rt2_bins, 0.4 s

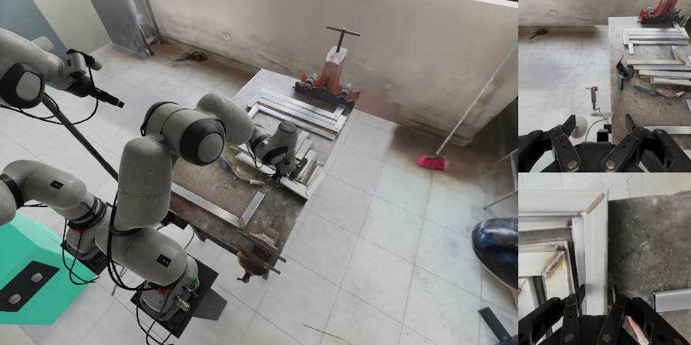R 582 -354 26, 0 0 -100, -99 13 0, 55. L 351 266 411, 50 -1 -86, 0 -100 0, 89. Camera 1 -559 971, 49 28 -83, 49 -87 0

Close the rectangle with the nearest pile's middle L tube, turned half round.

0 128 128 127 128 128 128 170 128 128 128 128 128 128 0
